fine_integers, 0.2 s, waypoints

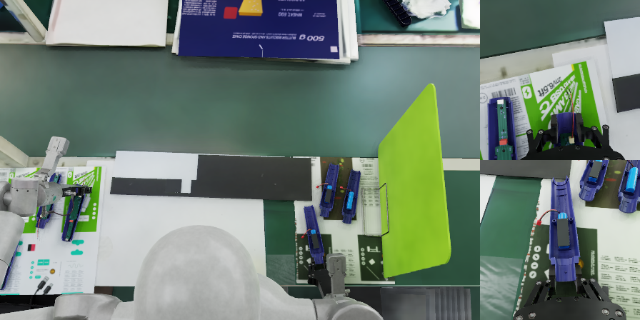R 159 -266 25, 75 10 -65, 13 -99 0, 23. L 377 422 33, 34 -15 -93, -14 -98 11, 24. Camera 24 -31 1277, 33 -1 -94, -1 -100 1
15939,-26608,2535,-27959,-1776,-12886,2342,37658,42247,3339,29508,-1818,5431,2369

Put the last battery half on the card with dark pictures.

15967,-26529,1858,-27933,-1761,-12885,0,37726,42364,2778,29510,-1772,5437,0
